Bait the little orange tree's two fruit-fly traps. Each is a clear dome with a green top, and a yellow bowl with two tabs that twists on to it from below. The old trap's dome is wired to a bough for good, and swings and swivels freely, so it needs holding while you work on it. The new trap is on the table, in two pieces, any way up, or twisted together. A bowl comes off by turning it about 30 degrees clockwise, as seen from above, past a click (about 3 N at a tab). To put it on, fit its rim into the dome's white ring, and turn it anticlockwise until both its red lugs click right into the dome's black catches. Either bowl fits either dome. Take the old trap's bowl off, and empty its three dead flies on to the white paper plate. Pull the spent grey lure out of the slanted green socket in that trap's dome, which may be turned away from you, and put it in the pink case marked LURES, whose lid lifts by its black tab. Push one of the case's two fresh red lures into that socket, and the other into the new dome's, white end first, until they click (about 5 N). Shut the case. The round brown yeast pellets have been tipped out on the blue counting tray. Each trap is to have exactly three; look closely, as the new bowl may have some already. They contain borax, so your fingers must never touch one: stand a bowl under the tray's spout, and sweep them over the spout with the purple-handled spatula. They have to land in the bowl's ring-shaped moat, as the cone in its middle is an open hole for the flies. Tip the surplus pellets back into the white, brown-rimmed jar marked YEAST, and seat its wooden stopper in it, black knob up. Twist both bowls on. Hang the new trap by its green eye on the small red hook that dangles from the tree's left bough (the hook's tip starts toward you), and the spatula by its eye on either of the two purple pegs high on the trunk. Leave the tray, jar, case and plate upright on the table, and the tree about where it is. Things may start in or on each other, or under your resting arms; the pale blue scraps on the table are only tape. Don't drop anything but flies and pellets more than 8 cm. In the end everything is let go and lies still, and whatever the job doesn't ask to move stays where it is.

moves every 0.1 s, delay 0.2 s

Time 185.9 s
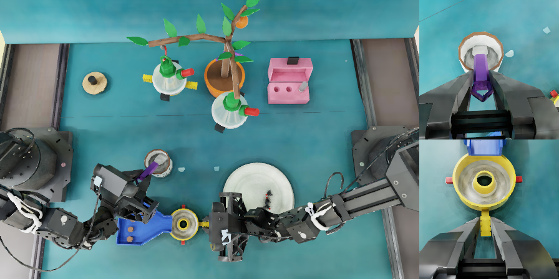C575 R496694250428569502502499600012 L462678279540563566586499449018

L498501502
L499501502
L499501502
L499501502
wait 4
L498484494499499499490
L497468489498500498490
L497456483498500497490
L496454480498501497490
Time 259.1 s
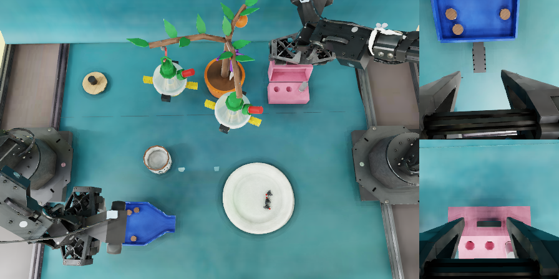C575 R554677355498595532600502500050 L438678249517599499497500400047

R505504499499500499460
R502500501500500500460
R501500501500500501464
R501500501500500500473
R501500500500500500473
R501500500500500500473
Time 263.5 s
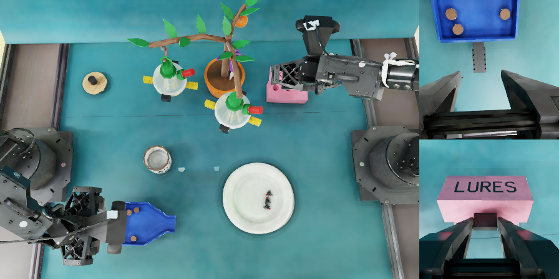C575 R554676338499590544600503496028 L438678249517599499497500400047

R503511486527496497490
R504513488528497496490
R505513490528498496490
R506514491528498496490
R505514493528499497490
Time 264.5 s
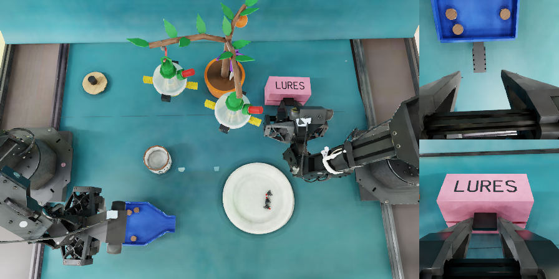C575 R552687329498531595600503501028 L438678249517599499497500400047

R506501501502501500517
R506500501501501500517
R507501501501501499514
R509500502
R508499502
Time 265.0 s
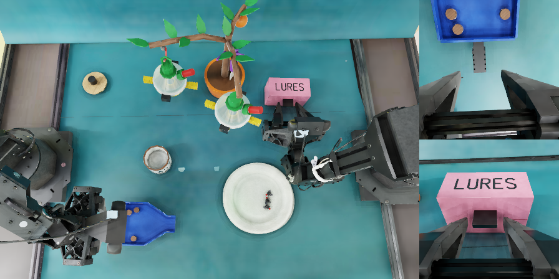C575 R552688329498526596600503501044 L438678249517599499497500400047

R508498502
R507498502
R507498501
R507498501
R507498501
R505498502
R504499501
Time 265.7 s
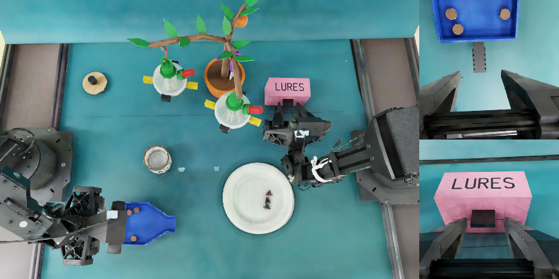C575 R553688329499526597600503500044 L438678249517599499497500400047

R503499501
hold
hold
hold
R499495487 L502511501
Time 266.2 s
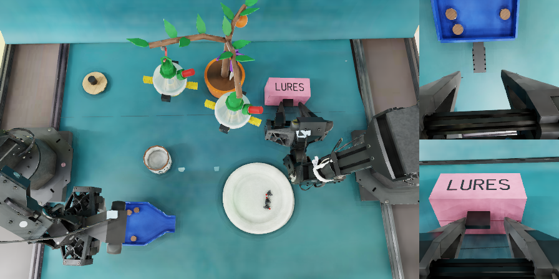C575 R554687329499525597600502500044 L438678249517599499497500400047

R498492475 L503524502501499501500
R496492473 L504529503
R496494478 L504529504
R495496488 L504522503
R495497494 L502518503
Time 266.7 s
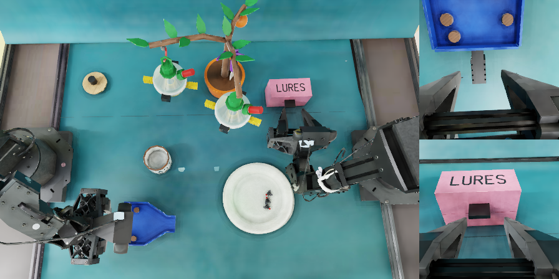C575 R556685322500524597600501500044 L440686249516599500497500400047

R494499496 L501510502
R494499497 L499505503
R493499497 L498503504
R494499497 L498502503
R496500498 L499501502500498500460
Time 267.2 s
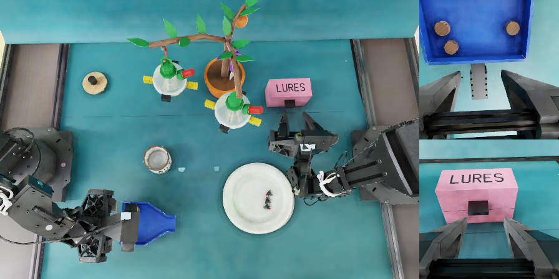C575 R556685321501524597600501499044 L441690249516599500497500400047

R498502499 L499499502499498499460
L500499502500499499468
L500499501500500499484
L500498501500500500484
L500498500499500500484
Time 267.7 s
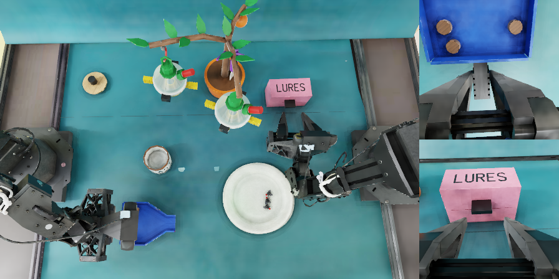C575 R555685321500525597600501500044 L441690249517599500498500400018

hold
L499494499499500493490
L497489498499500486490
L494484499499500488490
L492481501500499493490
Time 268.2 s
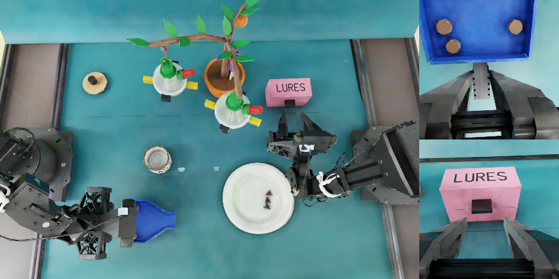C575 R555685320500525597600502500044 L441689250524597500502500400018

L488486511500491497490
L483493517500484499490
L480498520501482500490
L479499520501481501490
L481499520501481500490
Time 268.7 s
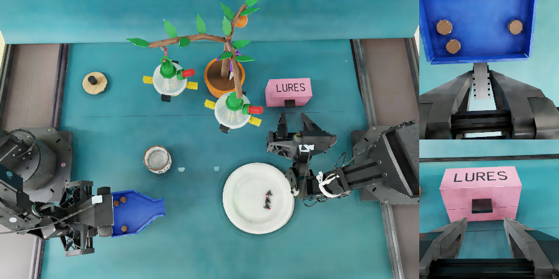C575 R555685320500525597600502500044 L435683255529596504519498402018

L480500520501481501490
L483500518501485501490
L486500515501487501490
L489501511502491501490
L492502508502494501490
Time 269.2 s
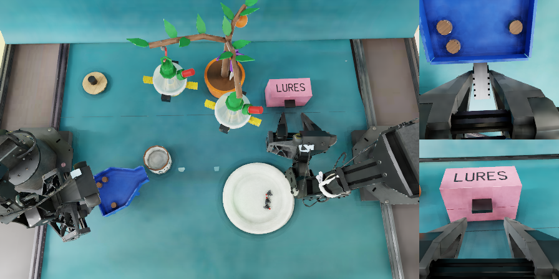C575 R555685320500525597600502500044 L428683263527596511546498411018

L495503505502498501490
L497502502
hold
L499501501
L499501501
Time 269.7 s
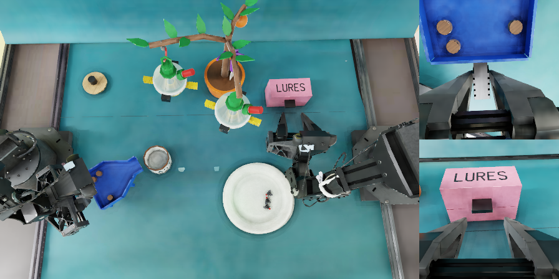C575 R555685320500525597600502500044 L426683265525596514551499414018

hold
hold
hold
hold
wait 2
L507501504499500503490
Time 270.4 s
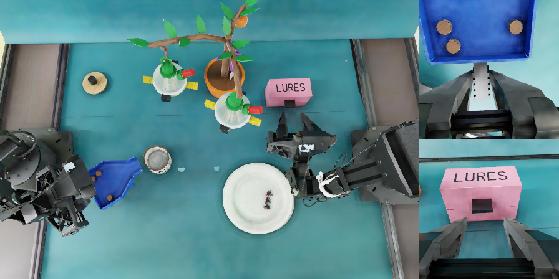C575 R555685320500525597600502500044 L425683265525596514550500414018

L515501508498501505490
L519497510496499507490
L518493508494498508490
L514486504492498510490
L510482501491498512490
L508478500490498513490
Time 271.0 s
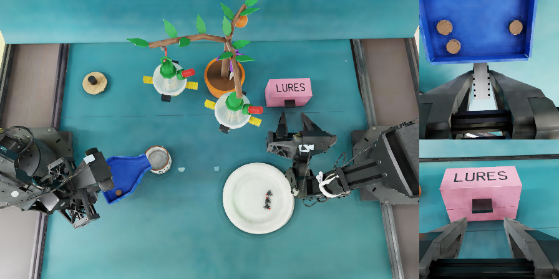C575 R555685320500525597600502500044 L430683269513599510547503412018

L507477499490497513490
L508477500490497513490
L508476500490498513490
L509477501491498512490
L510479501491498511490
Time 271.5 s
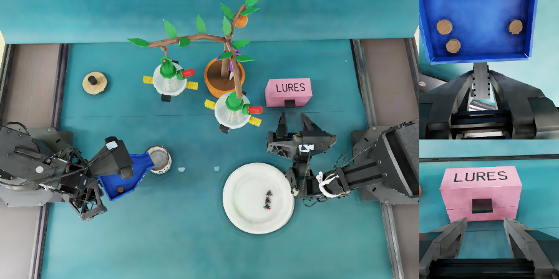C575 R555685320500525597600502500044 L431674270490599497547502412018

L510481501492499510490
L510482502493498509490
L510483502493498508490
L510483503493499508490
L511483502493499507490
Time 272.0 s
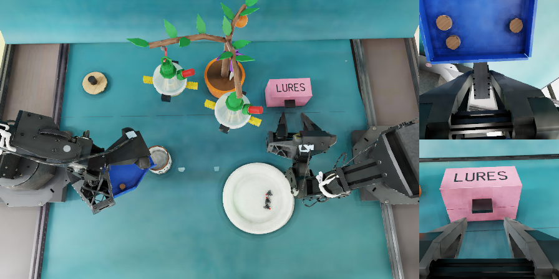C575 R555685320500525597600502500044 L434667271472595487548502412018

L511484503493499507490
L511484503492499508490
L512484504492499508490
L512484504493498508490
L512484504493498508490
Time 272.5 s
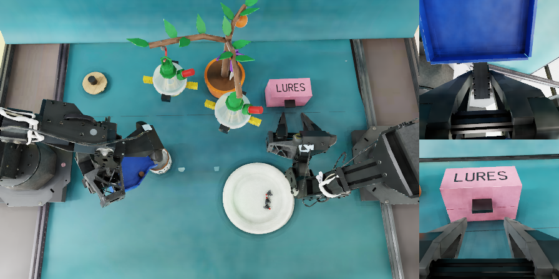C575 R555685320500525597600502500044 L437662273458588479547501412018

L512485504493499508490
L512485505493499507490
L508489503495499504490
L503491501497499500490
L502494500498499498490
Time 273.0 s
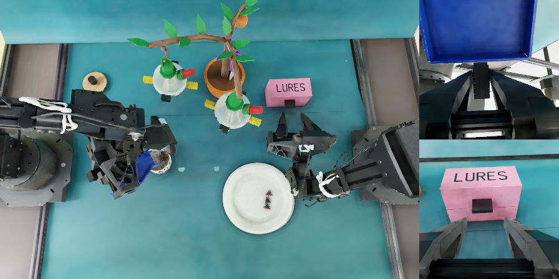C575 R555685320500525597600502500044 L440658275446580472548502412018

L502494499498499498490
L503494499498500497490
L503494500498499497490
L503495500498499498490
L503495500
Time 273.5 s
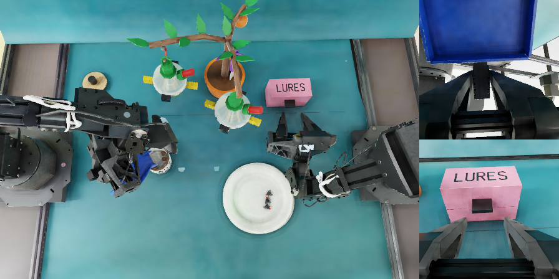C575 R555685320500525597600502500044 L440658275445579472547501412018

L502495500
L502496500
L501497500
hold
hold
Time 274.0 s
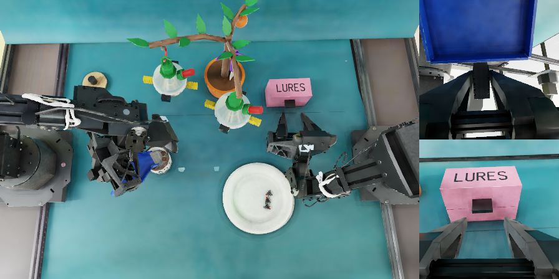C575 R555685320500525597600502500044 L440657275447579470548499412018

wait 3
L489510494506500489490
L477520488512500479490
L470529483516501473490
L469533483517502473490
L470537485517501473490
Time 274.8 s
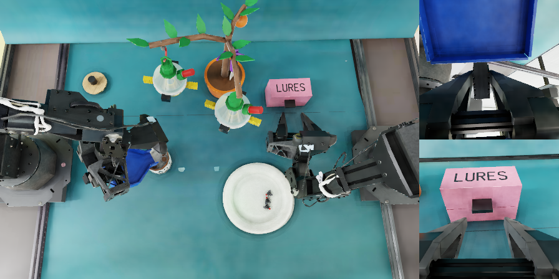C575 R555685320500525597600502500044 L435661272466592479549498413018

L470541486517501474490
L474539487515503477490
L478536489514504480490
L494527486510512486490
L509519481507520491490
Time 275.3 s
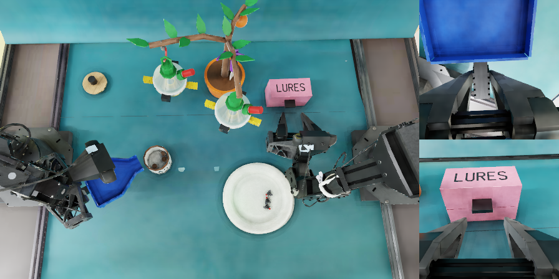C575 R555685320500525597600502500044 L424675264504600502551499414018

L526514477504526496490
L535511474503530499490
L541512473501530500490
L541515475501528500490
L526524485501517500490
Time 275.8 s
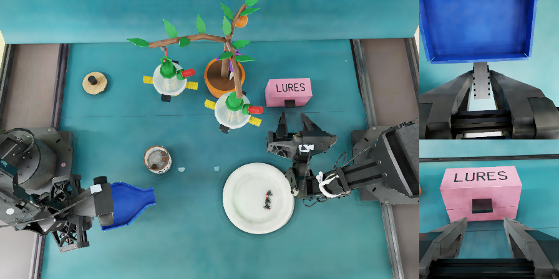C575 R555685320500525597600502500044 L434680254514599502513500401018

L510531494501508501490
L502527499501503501490
L498522503
L496515504
L496510504
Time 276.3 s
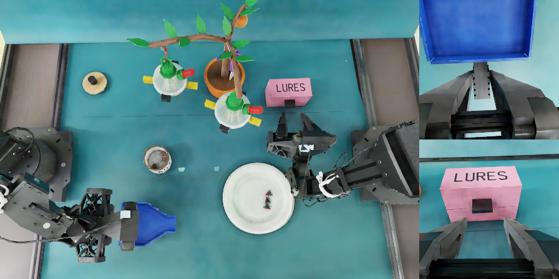C575 R555685320500525597600502500044 L441688249516599499498499400018

L496507503502501501526
L497505503502501501526
L496505503502501501520
L496505502
L495490501
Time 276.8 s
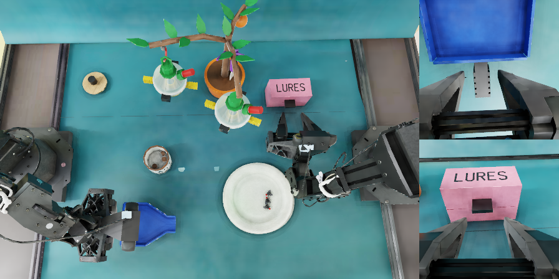C575 R555685320500525597600502500044 L442689249516599500497500400042

L494474500500500500500
L495474498
L495482498501502500500
L496493499
L498498499
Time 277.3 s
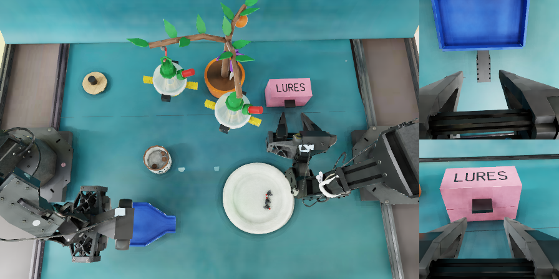C575 R555685320500525597600502500044 L440681250516599500499500400042

L499501498
L499502498
L500502499
L499502498
L500502499
L500502499
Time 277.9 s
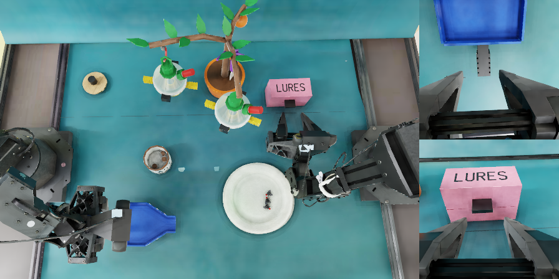C575 R555685320500525597600502500044 L439680250515599500498501400042

hold
hold
hold
hold
hold
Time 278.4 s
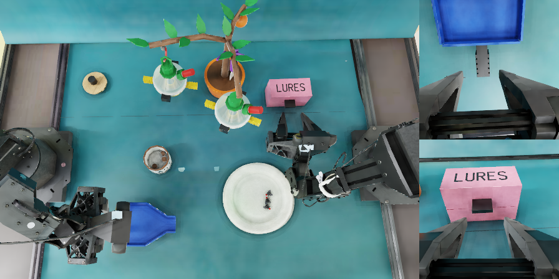C575 R555685320500525597600502500044 L439680250515599501497501400042

hold
L496496517505489497500
L492493535510479495500
L488490546513474493500
L489489550514473493500
L488489551515473493500
L488489551515472493500
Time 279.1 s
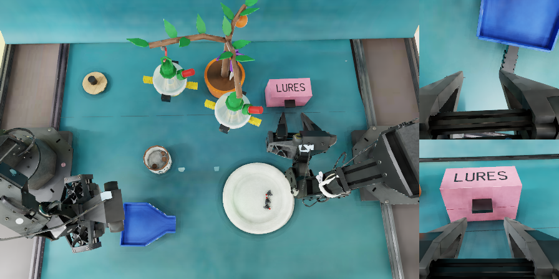C575 R555685320500525597600502500044 L437677262520596518527513405042

L488488552515471493500
L488488553516471493500
L488491553516471493500
L487493553516471494500
L486498553516471494500
